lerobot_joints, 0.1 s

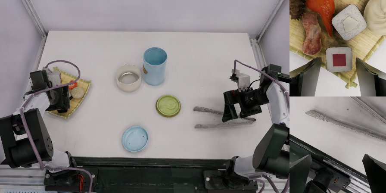R joints -17 80 63 -70 -26 -36, 215 -314 130, 17 40 -90, 36 -88 -32, 87. L joints 19 84 43 -19 6 10, 296 396 46, 51 7 -85, 14 -99 0, 58. Camera -175 13 945, 50 2 -87, 2 -100 0
{"right_j1.pos": -17.1, "right_j2.pos": 80.1, "right_j3.pos": 62.7, "right_j4.pos": -69.9, "right_j5.pos": -25.5, "right_j6.pos": -35.9, "right_grip.pos": 100, "left_j1.pos": 18.7, "left_j2.pos": 84.0, "left_j3.pos": 42.9, "left_j4.pos": -18.8, "left_j5.pos": 6.2, "left_j6.pos": 9.6, "left_grip.pos": 66}

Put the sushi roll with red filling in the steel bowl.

{"right_j1.pos": -17.1, "right_j2.pos": 80.1, "right_j3.pos": 62.7, "right_j4.pos": -69.9, "right_j5.pos": -25.5, "right_j6.pos": -35.9, "right_grip.pos": 100, "left_j1.pos": 18.5, "left_j2.pos": 85.4, "left_j3.pos": 43.2, "left_j4.pos": -18.1, "left_j5.pos": 5.8, "left_j6.pos": 9.1, "left_grip.pos": 65}
